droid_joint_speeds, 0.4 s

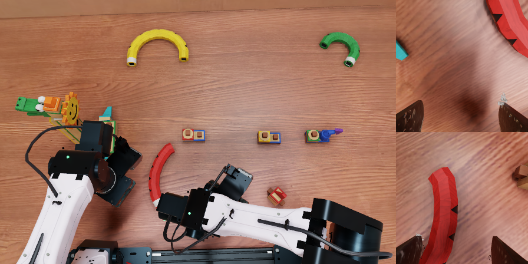R joints 72 99 60 -63 27 108, 149 -44 77, 38 -32 -86, -57 -82 6, 55. L joints -5 67 43 -63 2 29, 176 230 101, 5 -3 -100, -56 -83 0, 59. Camera 19 24 908, 34 1 -94, -2 -100 -1

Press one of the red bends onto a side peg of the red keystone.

[-0.01, -0.01, -0.02, 0.08, 0.00, -0.01, 0.41, 0.00, 0.00, 0.00, 0.00, 0.00, 0.00, 0.35]
